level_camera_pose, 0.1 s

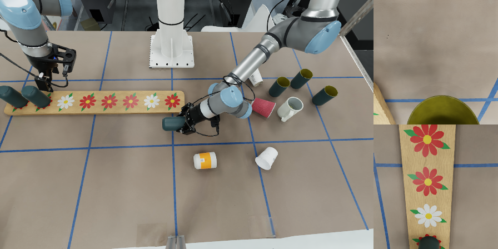R -503 583 438, -32 95 -2, 5 0 -100, 88. L -5 749 342, -65 75 -4, 5 0 -100, 69. Camera 810, 4 91 41, 100 -5 0
R374646360468595498505500400088 L499687335435575496505500400069

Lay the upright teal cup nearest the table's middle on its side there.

L498687336434575496505500400029
